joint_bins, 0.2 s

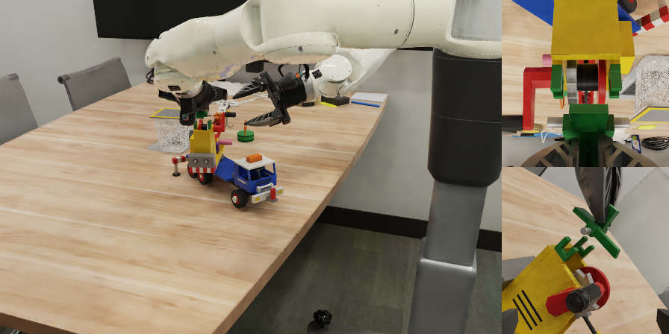R joints -28 -29 -6 -113 25 6 -19, 491 -61 192, 75 61 -26, 59 -43 68, 70. L joints -2 -53 22 -67 106 -7 43, 562 31 222, 23 -78 -58, 96 27 2, 9. Camera 47 1043 529, 33 -86 -38, -93 -36 -1

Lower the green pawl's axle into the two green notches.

128 128 128 128 128 128 128 200 130 121 127 144 119 121 144 0
